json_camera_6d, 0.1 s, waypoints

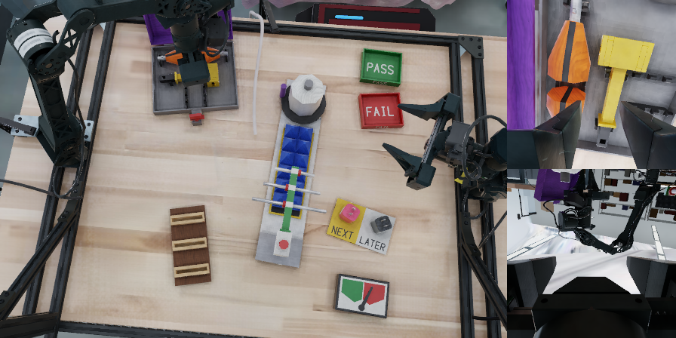R 272 -80 822, -92 -39 7, -40 90 -17, 80. L -145 -252 991, -4 23 97, 24 95 -21, 33. Camera 964, 0 -26 -97
{"right": {"position": [0.272, -0.080, 0.822], "rotation": [-0.006, 0.180, 0.984, -0.397, 0.902, -0.167], "gripper": 0.080}, "left": {"position": [-0.145, -0.252, 0.991], "rotation": [0.971, -0.222, 0.092, 0.237, 0.948, -0.214], "gripper": 0.033}}

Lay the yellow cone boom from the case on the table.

{"right": {"position": [0.272, -0.080, 0.822], "rotation": [-0.006, 0.180, 0.984, -0.396, 0.903, -0.167], "gripper": 0.080}, "left": {"position": [-0.150, -0.229, 1.012], "rotation": [0.995, -0.073, 0.070, 0.088, 0.962, -0.258], "gripper": 0.032}}
